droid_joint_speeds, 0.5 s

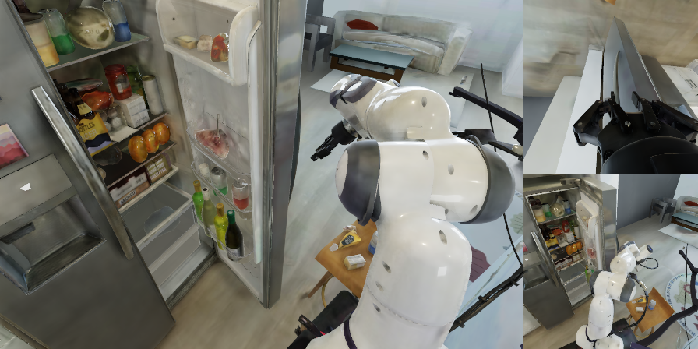R joints -43 14 -10 -104 42 121 -95, 493 -454 1151, 53 20 -83, -33 94 2, 44. Camera 33 238 1756, 55 -51 -66, -68 -74 0

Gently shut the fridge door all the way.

[-0.12, 0.27, 0.07, 0.36, 0.15, -0.29, -0.21, 0.49]
